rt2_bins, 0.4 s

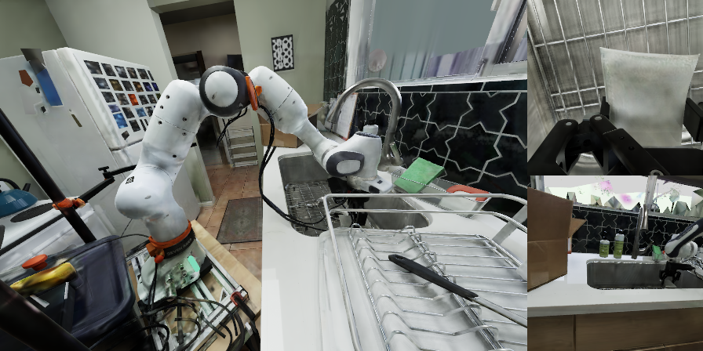R 523 -394 132, -3 1 -100, 83 56 -2, 67. Camera -50 -553 627, 59 68 -43, 70 -70 -13

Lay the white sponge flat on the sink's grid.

0 128 128 85 128 128 128 178
